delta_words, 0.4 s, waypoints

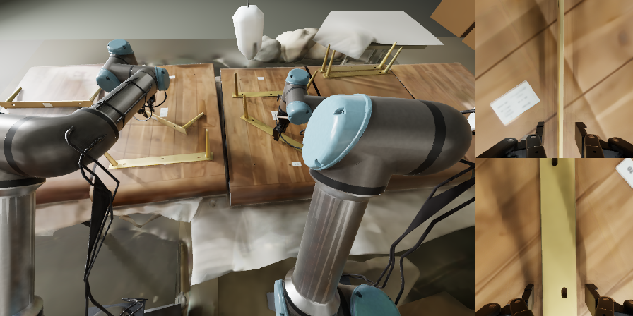R 230 736 618, 0 100 0, -60 0 -80, 61. L -393 710 712, 0 100 0, -48 0 -88, 40. Camera 878, 3 84 55, 100 -4 0

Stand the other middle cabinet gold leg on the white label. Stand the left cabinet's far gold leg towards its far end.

R right 0 tipaway 0 close 29 L down 2 close 40
